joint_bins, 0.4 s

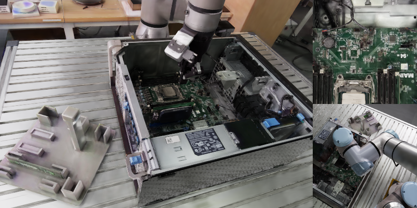R joints 65 -100 135 -125 -89 65, 370 -26 117, 0 0 -100, 100 -1 0, 0. Camera 760 -284 489, -62 30 -73, 30 95 13

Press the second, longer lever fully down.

118 134 131 119 128 118 0
